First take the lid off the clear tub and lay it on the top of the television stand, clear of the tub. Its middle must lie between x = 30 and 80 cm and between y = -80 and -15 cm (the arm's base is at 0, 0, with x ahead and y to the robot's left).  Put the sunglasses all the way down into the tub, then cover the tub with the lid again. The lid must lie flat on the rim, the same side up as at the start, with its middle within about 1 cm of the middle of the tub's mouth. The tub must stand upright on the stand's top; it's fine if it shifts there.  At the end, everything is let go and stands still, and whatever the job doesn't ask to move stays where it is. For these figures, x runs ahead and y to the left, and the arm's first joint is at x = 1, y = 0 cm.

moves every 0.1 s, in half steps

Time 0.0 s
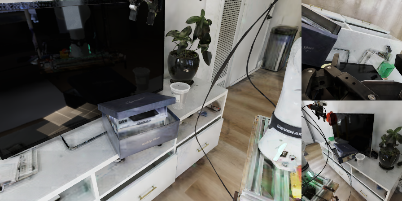C531 R494529412477596482451472417087e624463385

R508520522502502498460
R516540544502504496460
R531572582504508494460
R541596614506508492461
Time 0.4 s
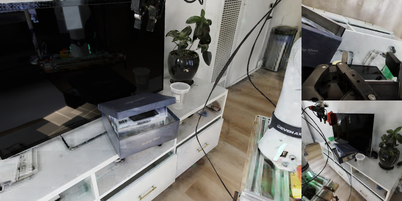C531 R497535418479596482448474419058e623463385

R547612632508508492471
R551620638508508492482
R549620636510510490492
R549620634510510490500
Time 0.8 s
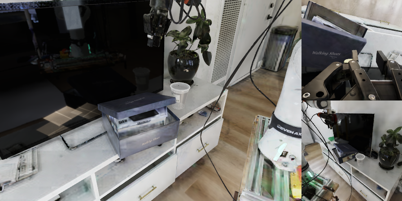C531 R504553437483597486442478421035e619463389

R549618632510508490500
R549618632510508490500
R549618634510508490500
R547618636510508490500
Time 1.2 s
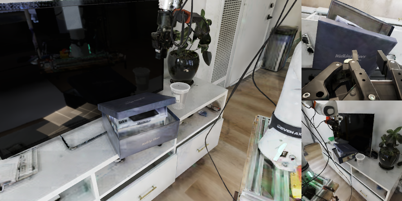C531 R512570456487599490436484424035e611463395

R547618638508508490500
R547618638508508490500
R547620640508508488500
R543618644510508488500
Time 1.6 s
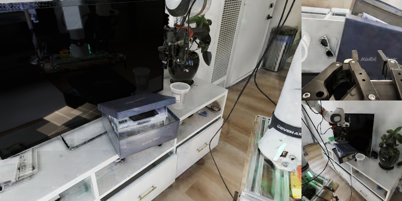C531 R521588474491599494431489428035e601465404

R539618646510508488500
R539618648510508488500
R539620648508506488500
R539622650508506488500
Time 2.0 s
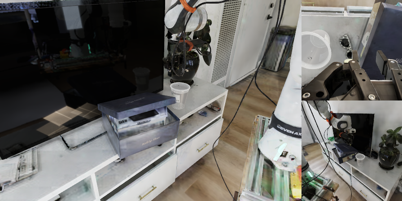C531 R528603491496600497427495432035e591471414

R533618636506504490500
R525616622504502494500
R515594596
R505574576
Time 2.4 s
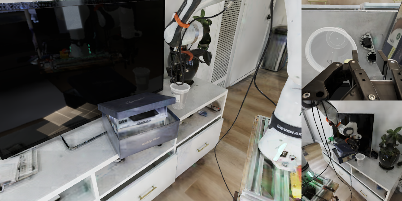C531 R535621508501600499425500433035e581481428

R494544552
R486520532
R482504520
R484498514
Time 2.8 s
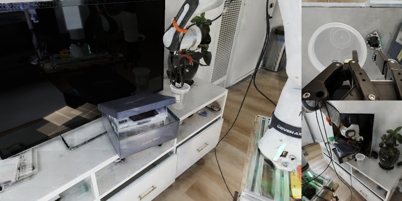C531 R536626512502600499425501433035e578485431

R486496510
R488498510
R490500508
R494502506
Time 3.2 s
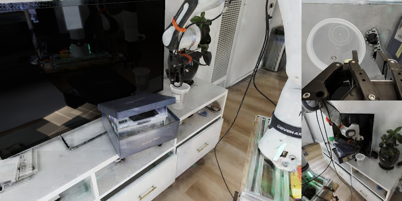C531 R534625513500600499426500433035e578486432

R498502504
hold
hold
hold
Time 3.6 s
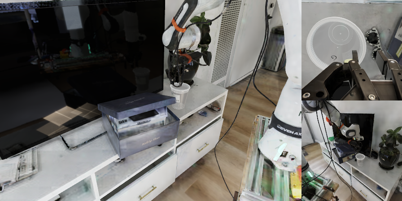C531 R534625513500600499426499433035e578486432

hold
R500506500
R498512502
R498514502
R498518502
R498520504
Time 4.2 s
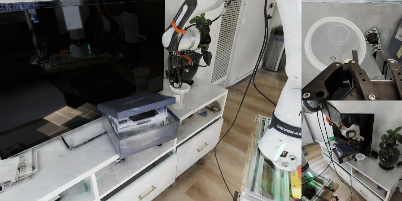C531 R534627513500600499426499433035e577487433

R498518504
R498518506
R496518506
R496516506
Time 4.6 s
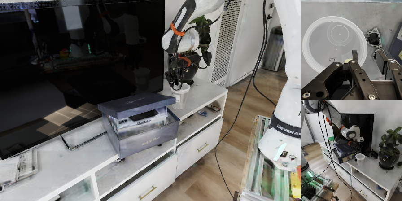C531 R533630514500600499426499433035e577489434

R496518504
R498518504
R498518504
R500518504
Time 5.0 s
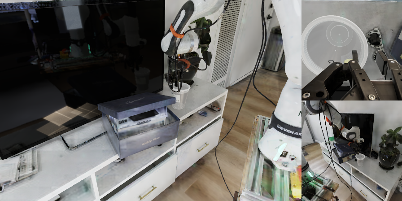C531 R533632514500600499426499433035e576490435

R500518502
R500518502
R498516502
R498516502
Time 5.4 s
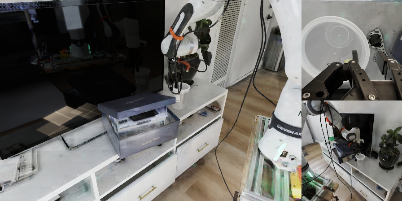C531 R533635514500600499426499433035e575492436

R498514502
R500514502
R500518502
R502522500
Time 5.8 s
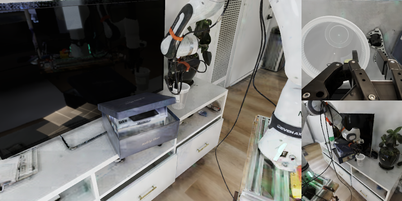C531 R533636514500600499426499433035e575492437

R500500500
R500500500
R500494500
R502496498
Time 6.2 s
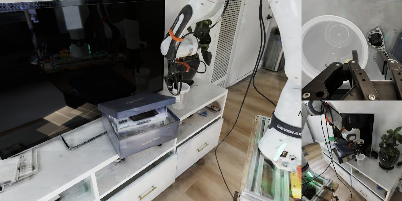C531 R533636514500600500426499433035e574493437

R502496498
R502496498500500500465
R502496498500500500465
R502496498500500500468
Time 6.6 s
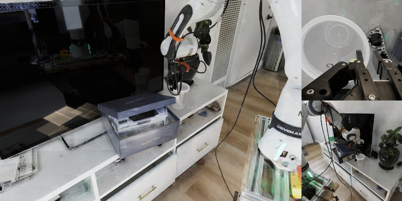C531 R532636514500600500426499433017e574493437

R502498498500500500478
R502498496500500500488
R504498496500500500488
R504498496500500500489
R504498496
R504498496
R504498496
R502498496
R502498496
R502498496
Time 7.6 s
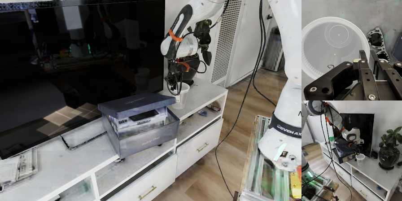C531 R533636514500600500426499433011e575493437

R508496502
R512496508
R520496518
R524496524
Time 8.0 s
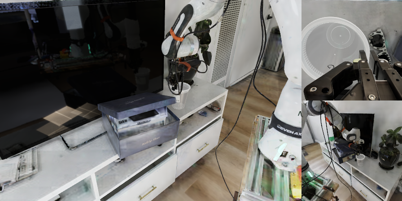C531 R534636515500600499426499433011e575492437

R526496528
R524498530
R522498530
R520498530
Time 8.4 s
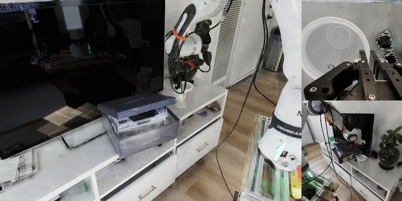C531 R539636518500600499426499433011e577492438

R520498532
R518498534
R518498536
R518498538
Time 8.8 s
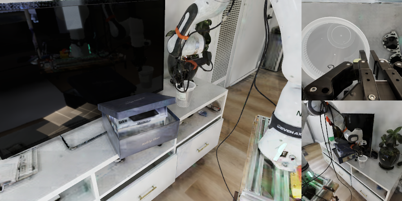C531 R543636521499600500426499433011e579492440

R518500538
R516502536
R508504528
R502504522
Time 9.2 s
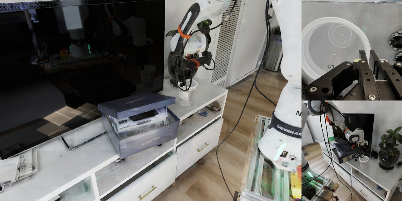C531 R547635524499600501426500433011e580492441

R494506516
R492506514
R492508514
R492508512
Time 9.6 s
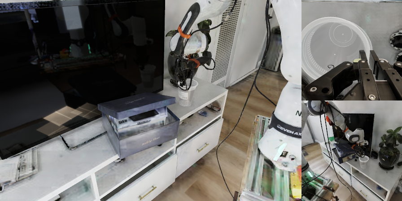C531 R546635525499600501426500433011e580493441

R494508512
R496508510
R498506506
R500506502
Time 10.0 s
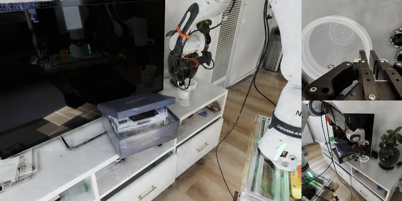C531 R545635526499600500426499433011e580494442

R502506500
R502506498
R504506498
R504506498
R502492498
R502478498
R510454504500498498490
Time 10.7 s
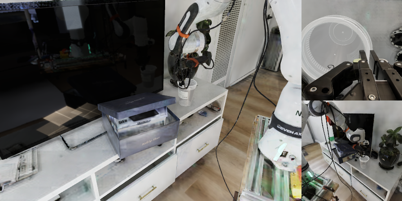C531 R545635526499600499426499433011e580494442

R518430508500496498490
R558422532500484500490
R596422553500474500490
R632440565500466500490
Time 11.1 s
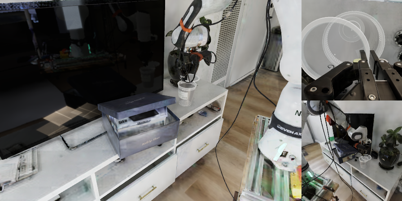C531 R553628532499600499431499428011e583492442

R655456571500462498490
R656492555502458498490
R646520539502456498490
R636556521502454498490
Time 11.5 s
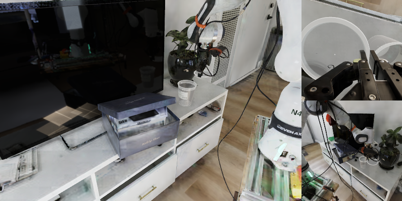C531 R578627541500600498446498416011e593492447

R630582513502454500490
R612596511504454500490
R594602513506456500490
R534602520506456500490
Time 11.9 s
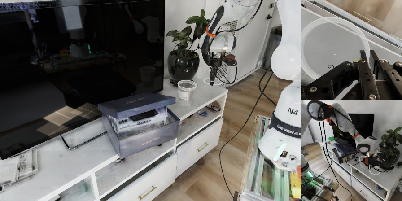C531 R596642541500600496466496406011e600499455

R480600530508454500490
R422596539508456500490
R390594545508456500490
R398582543508466500490
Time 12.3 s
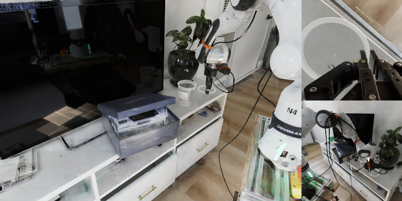C531 R588658543499600496486496401011e600511461

R420570541508472498490
R454554536508482498490
R480540532508490498490
R494520528508494498490
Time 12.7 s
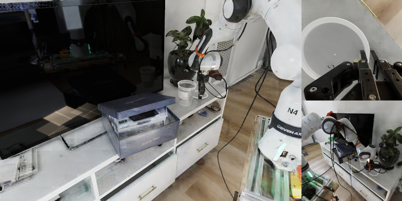C531 R581668545499600496493496400011e596521464

R498504524508496498490
R498494520508496498490
R498492516508496498490
R500492514508496498517
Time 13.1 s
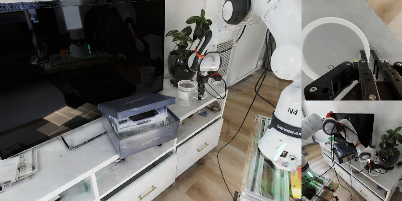C531 R581669546499600497494497400011e596522465

R500492514508496498517
R498492510506498498517
R498492504504500500508
R498494500
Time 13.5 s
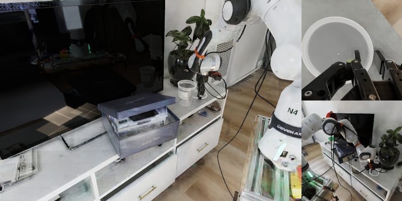C531 R581668548500600500496500400028e596522465

R498494498
R498496494
R498496494
R500496494
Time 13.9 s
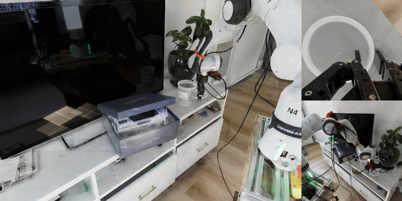C531 R580668548500600500495500400028e597522465

R500496494
R502496494
R502494496
R500494498
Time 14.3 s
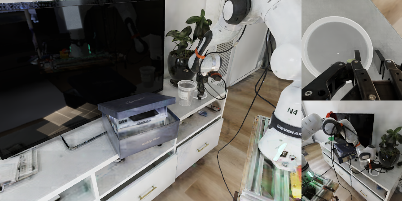C531 R580668548500600500495500400028e597522465

R500494498
R500496498
hold
hold
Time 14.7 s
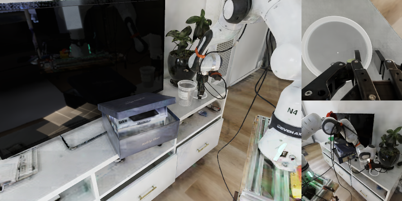C531 R580668548500600500495500400028e597521464

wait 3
R506476494
R512452486500502502500
R532436448502508510532
R551426410504514520532
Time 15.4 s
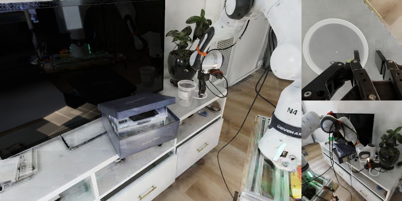C531 R582663545498600501493501400035e600516463

R561426374506518530530
R565428348506520534519
R537434342506520534510
R505440342508520532500
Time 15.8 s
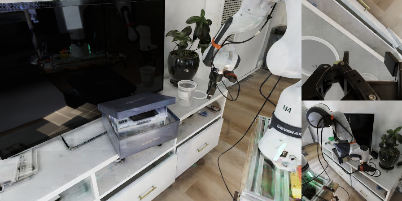C531 R589655528481598505481502402060e616501458

R453450350508520530500
R415460361508518528500
R389470369506518528500
R379478377506518526500
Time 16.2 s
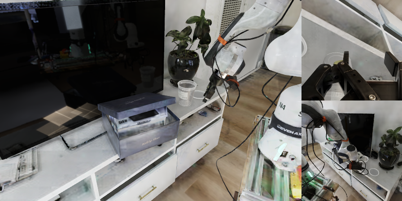C531 R576648507467594512472502404060e629496453

R377488393506520526500
R375498407506522526500
R376514437502522524500
R374524465500520522500
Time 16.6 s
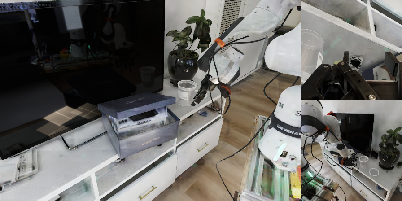C531 R557645492458589518465503406060e634502455

R376538507500516518500
R376548539500514512500
R374558565500512508500
R377566581500510506500
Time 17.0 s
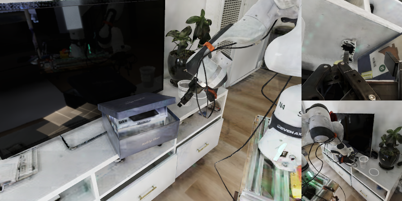C531 R539646494451585520462500408060e628512462

R397576583500510502500
R415584581498508500500e394574531
R441584568496508498500e412566523
R458582558496506496500
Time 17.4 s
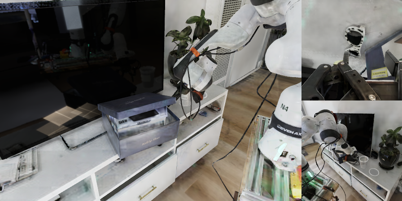C531 R526653503451584523459501409060e616519466

R476564542496504496500
R488550530
R496542518
R502536512
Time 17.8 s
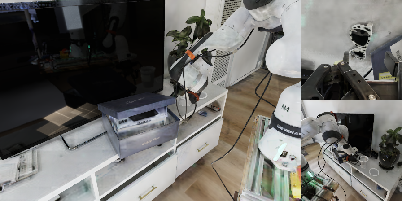C531 R523656506451584523459501409060e612522467

R504534510
R502534508
R502530506
R498522504
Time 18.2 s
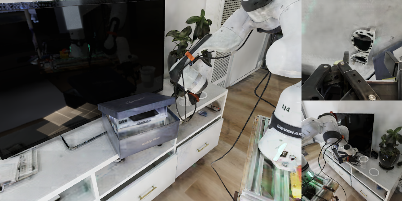C531 R524658507452585522459500409060e611523467

R498512502
hold
hold
R504496500
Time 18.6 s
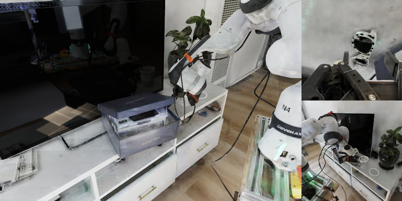C531 R523660508452585522458500409060e610525467

R504496498
R504496498
R502496498
R502494498
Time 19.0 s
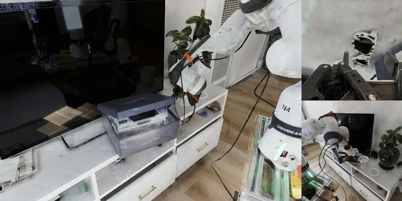C531 R523660508452585522458500409060e610525467

R502494498
R500494498
R500494498
R500494498
R500494498
R500496496
R500496496
R502498496
R502500496
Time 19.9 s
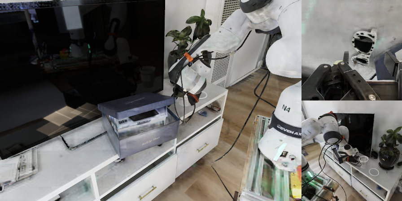C531 R523660508452585522458500409060e610524467

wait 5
R498504504
R494508504
R492510506
R488516506
R486520508
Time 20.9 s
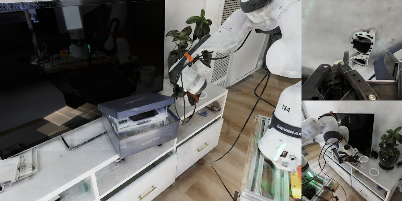C531 R523660507452585521458499409060e610524467

R486522510
R486528512
R488534512
R488536510
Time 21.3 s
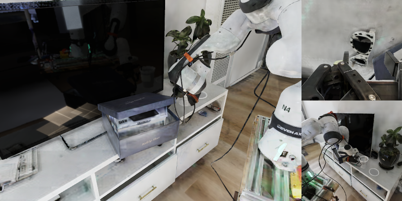C531 R523661507452585521459499409060e609525467

R490540510
R490542510
R492540512
R492542512
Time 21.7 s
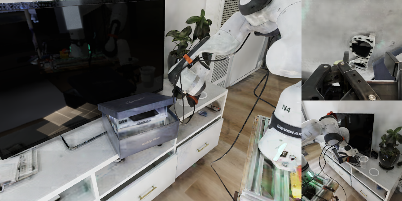C531 R522663507452585520459498409060e609527468

R492542512
R490540512
R490538512
R490538512
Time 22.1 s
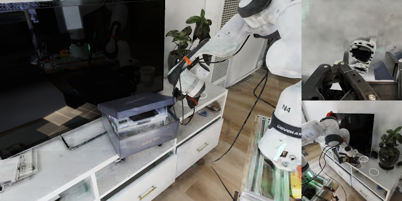C531 R522665507452585520458498409060e609529468

R490536512
R492538512
R492534512
R492530512
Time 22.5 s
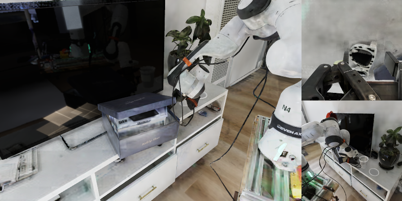C531 R522667507452586520458498409060e609531469

R492526512
R490522512
R492520510
R494514508
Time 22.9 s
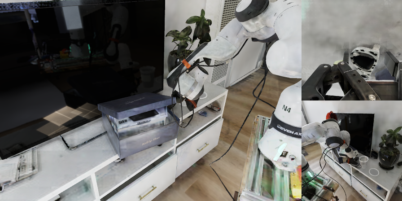C531 R522670508452585521459499409060e608533469

R496508506
R500500500500500500500
hold
hold
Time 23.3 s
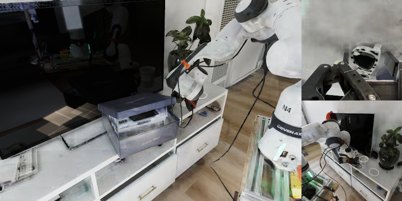C531 R521670508452585521459500409060e607533469

hold
R502498498
R502496498
R502496498500500500495
R502494498500500500495
R502494498500500500491
R504496498500500500495
